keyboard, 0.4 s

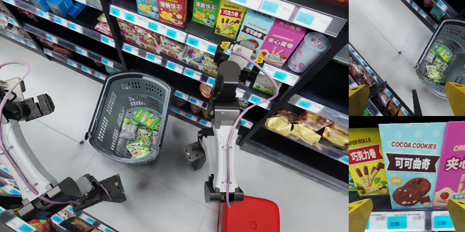R 217 581 470, 47 4 88, 88 0 -47, 94. L -469 662 303, -21 86 46, 93 2 38, 94. Camera 865, 0 92 39, 100 0 0

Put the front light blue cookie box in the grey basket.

R> d1 r3 w15 q5 l1
